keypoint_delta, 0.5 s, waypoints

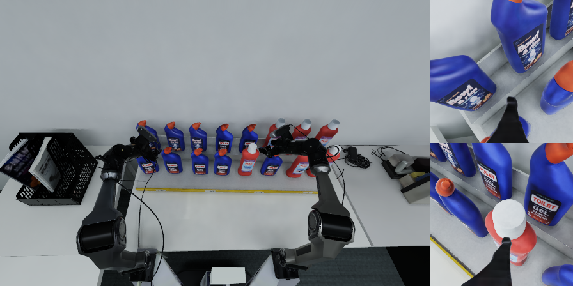R 262 656 500, -48 69 55, 80 8 60, 73. L -258 674 499, 26 67 70, 77 29 -56, 65. Camera 947, 3 79 62, 100 -3 0

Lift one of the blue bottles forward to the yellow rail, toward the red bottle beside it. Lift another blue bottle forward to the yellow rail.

R552530478550480588557534461 L498510494395519535362496453
